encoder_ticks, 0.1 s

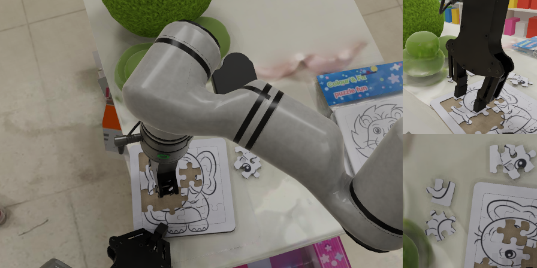R joints 103 111 -96 -23 -127 -91 317, 415 48 33, 10 9 -99, -99 6 -9, 32. L joints 13 -108 107 116 115 45 -133, 344 66 13, 61 -65 -45, -73 -69 0, 0. Camera 125 79 839, 37 -12 -92, -30 -95 0
3217,3310,954,1786,606,1014,5649,32,2200,824,3266,3368,3354,2562,537,0

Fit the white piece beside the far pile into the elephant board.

3194,3274,951,1799,638,982,5344,36,2200,824,3266,3368,3354,2562,537,0
